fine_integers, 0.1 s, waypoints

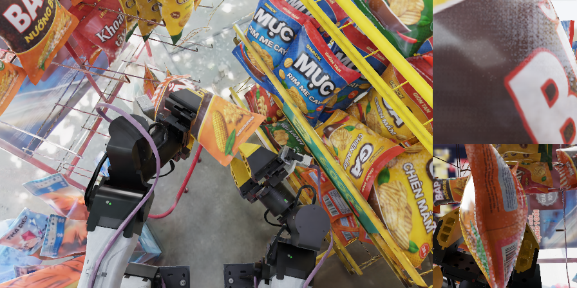R 249 -76 843, 78 62 8, 1 11 -99, 91. L 330 12 875, 75 -57 -34, 30 -17 94, 88. Camera 68 -12 1427, 34 -3 -94, -4 -100 2
24921,-7593,84262,-13491,7159,-6519,9056,33005,1221,87460,17368,9084,5808,8753

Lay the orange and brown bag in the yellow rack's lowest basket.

27303,-7507,85864,-13399,7102,-7645,8508,32993,1208,87471,17411,9134,5798,8494
